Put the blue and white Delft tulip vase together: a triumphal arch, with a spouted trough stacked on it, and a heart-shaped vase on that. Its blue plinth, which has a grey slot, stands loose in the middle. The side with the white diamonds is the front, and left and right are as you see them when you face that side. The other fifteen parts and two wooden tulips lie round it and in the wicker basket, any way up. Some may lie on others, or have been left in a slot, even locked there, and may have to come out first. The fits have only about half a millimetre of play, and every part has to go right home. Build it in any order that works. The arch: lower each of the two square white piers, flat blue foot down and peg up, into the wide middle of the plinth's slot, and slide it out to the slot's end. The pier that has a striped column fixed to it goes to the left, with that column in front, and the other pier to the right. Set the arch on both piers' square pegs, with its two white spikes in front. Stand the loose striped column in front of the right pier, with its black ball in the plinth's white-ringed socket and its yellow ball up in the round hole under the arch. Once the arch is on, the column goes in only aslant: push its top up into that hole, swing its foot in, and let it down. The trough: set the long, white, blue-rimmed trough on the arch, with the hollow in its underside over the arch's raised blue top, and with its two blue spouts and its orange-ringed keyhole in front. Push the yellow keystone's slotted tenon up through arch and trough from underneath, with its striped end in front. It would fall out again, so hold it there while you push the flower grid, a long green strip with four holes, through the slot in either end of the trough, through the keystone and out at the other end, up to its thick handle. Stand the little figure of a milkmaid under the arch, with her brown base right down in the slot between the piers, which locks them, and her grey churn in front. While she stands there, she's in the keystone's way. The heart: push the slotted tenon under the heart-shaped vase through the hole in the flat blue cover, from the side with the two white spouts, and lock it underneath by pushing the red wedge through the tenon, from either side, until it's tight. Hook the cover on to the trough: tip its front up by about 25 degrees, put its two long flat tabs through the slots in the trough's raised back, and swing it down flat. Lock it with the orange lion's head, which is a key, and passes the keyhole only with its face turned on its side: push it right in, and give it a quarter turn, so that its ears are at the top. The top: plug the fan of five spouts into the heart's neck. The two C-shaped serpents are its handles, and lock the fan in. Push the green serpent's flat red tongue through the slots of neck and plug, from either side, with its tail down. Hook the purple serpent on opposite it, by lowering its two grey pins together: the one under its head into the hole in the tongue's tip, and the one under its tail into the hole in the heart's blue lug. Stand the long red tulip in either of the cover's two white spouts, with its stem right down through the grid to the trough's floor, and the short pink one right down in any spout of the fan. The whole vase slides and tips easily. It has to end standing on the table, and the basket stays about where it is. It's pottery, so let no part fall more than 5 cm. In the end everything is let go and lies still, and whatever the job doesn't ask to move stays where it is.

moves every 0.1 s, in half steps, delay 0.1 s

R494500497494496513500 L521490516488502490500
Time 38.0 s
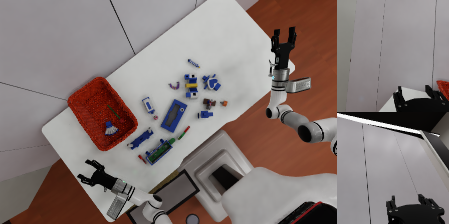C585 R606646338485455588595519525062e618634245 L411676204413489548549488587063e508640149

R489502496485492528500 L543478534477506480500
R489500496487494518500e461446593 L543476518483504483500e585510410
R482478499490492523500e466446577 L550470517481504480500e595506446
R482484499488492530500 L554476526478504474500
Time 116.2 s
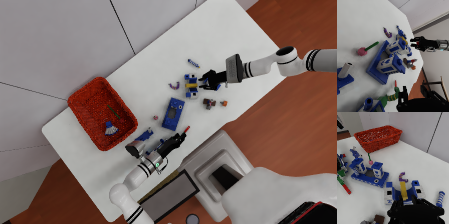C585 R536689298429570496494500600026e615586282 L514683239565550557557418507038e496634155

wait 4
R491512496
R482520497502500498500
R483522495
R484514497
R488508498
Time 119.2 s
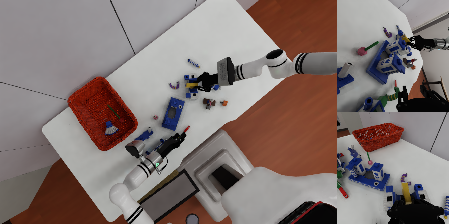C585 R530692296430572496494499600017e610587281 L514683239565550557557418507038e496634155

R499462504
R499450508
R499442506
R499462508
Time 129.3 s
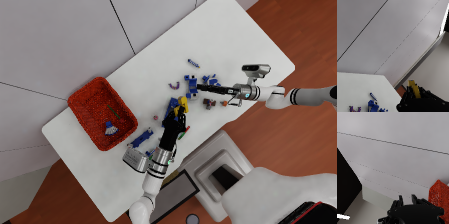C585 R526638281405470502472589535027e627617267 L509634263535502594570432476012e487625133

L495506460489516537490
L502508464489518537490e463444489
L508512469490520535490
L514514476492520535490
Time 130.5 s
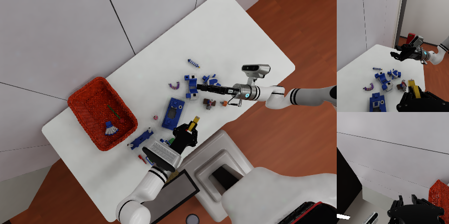C585 R526638281405470502472589535027e627617267 L523651250554551567583482446012e469600143

L522542502500516512490e507526528
L522560500498516514490
L531566497496518511490
L520540500499512508490
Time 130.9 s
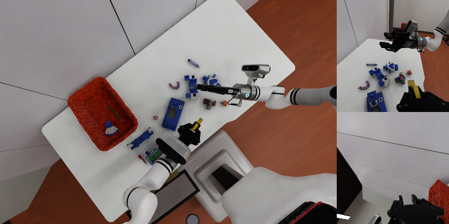C585 R526638281405470502472589535027e627617267 L529664250557559558575491435012e471604150

L520542502499512508490
L522558500498516512490e519536530
L529566499496518511490e525542533
L522542500499512506490
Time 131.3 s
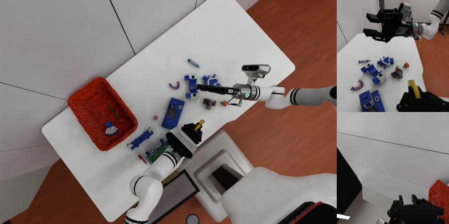C585 R526638281405470502472589535027e627617267 L532673249557563552570495429012e473609156

L522544500499512508490
L522560500498514512490
L525560498496516511490
L520542500499512508490
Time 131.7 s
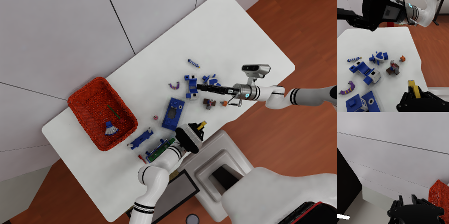C585 R526638281405470502472589535027e627617267 L537686248557569544562499421012e477614162

L512534502499506504490e520526512
L506534501
L506532499
L505526497500502500490
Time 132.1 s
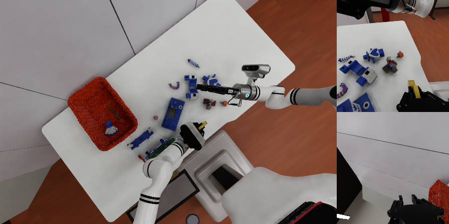C585 R526638281405470502472589535027e627617267 L538692249557570542559500419012e480618165

L502520498
L502514498
L502514498
L502514500
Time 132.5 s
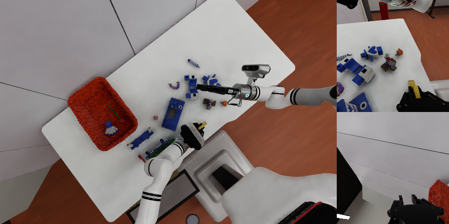C585 R526638281405470502472589535027e627617267 L539696249557571542558501419012e482620165

L502514500
L502514500
L500510500
L500504500
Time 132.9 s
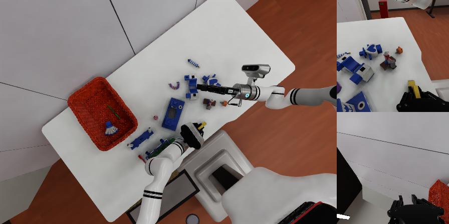C585 R526638281405470502472589535027e627617267 L539699249557571541558501419012e484621165

hold
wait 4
L500500500500500500518
L500500500500500500518
L500500500500500500514
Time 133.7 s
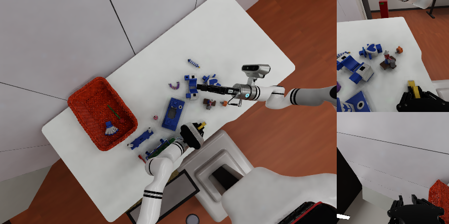C585 R526638281405470502472589535027e627617267 L539699249558571541558500419020e484621165

hold
hold
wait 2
L489488492
L480476486
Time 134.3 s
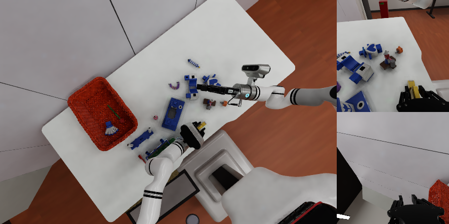C585 R526638281405470502472589535027e627617267 L539698248558570541558500419028e483621165

L467452480
L462430475
L473456483
L485490491
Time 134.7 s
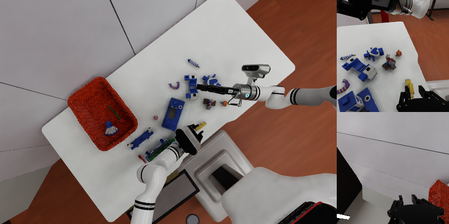C585 R526638281405470502472589535027e627617267 L534688245558570542559500419028e478616161

L497502495
hold
hold
R496500511500506490527 L475502479
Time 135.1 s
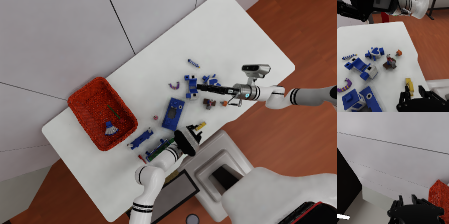C585 R526638281405470502472589535027e628616268 L533688245558570542558500419028e477615159

R490502521502512478527 L450502463
R495498526502514478517 L444504461
R493500529500516476500 L469502478
R490504535499518469500 L491502492
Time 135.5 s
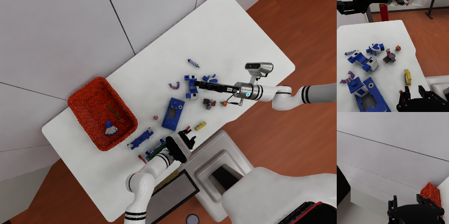C585 R523639285402486512491592539054e635607272 L525688239557570542558500419028e476614154

R489502537500518465500
R491502537500518465500
R490502535500518465500
R490504533498518465500
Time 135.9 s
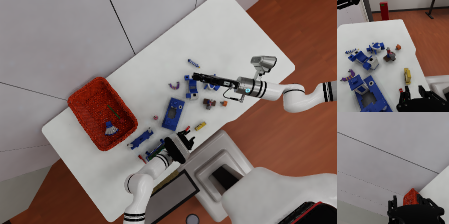C585 R520639293404510526521589541054e639596276 L525688239558570542558500419028e476614154

R489504528496516467500
R487502528495516469500
R489500526498516467500
R489498525500516465500
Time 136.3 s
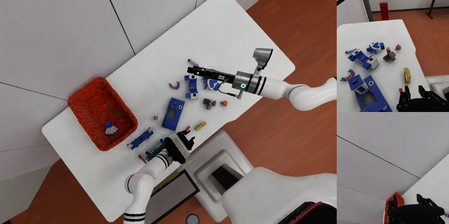C585 R519641298412532535544582536054e634584280 L525688239558570542558500419028e476614154

R493500519502514468500
R496506509502514468500
R502516500500514465500
R495504495504508466500e238322329
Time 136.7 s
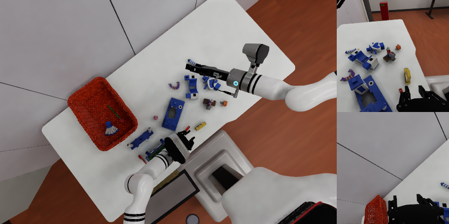C585 R521646302428554544568568527054e611562278 L525688239558570542558500419028e476614154

R497508495509506461500e236376259
R500506502512508455500e287434250
R503518505515508452500e347494279
R498540489512502457500e412538354
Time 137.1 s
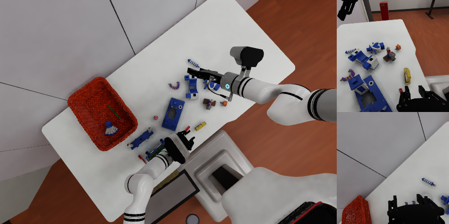C585 R523652301449571549585550518054e573544248 L525688239558570542558500419028e476614154

R507546483503500474500
R510550490499502482500
R511562494497506481500
R514578488498504477500
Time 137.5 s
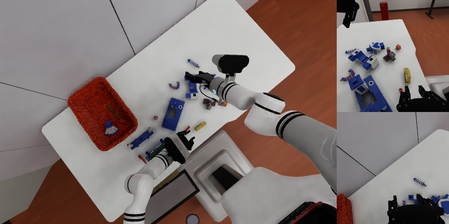C585 R524663299465579551594531516054e561552231 L525688239558570542558500419028e476614154

R513554494499502484500
R512554492497502483500
R511566494497506481500
R516576491498506479500
